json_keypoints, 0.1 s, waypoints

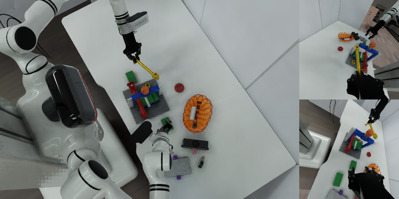R 292 -150 140, 30 38 -87, 89 23 40, 46. L 343 177 128, -8 -65 -75, -93 -23 29, 12. Camera 144 -314 1347, 13 24 -96, 87 -49 -1
{"right": {"points": [256.2, -196.2, 244.7, 262.5, -157.7, 126.4, 321.5, -142.6, 153.2]}, "left": {"points": [352.9, 255.7, 218.2, 328.6, 173.9, 132.3, 358.3, 181.1, 123.0]}}

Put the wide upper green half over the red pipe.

{"right": {"points": [246.6, -225.6, 223.1, 243.5, -182.9, 106.0, 306.5, -173.1, 127.2]}, "left": {"points": [355.4, 256.5, 211.8, 336.6, 181.8, 119.3, 355.8, 185.2, 114.7]}}
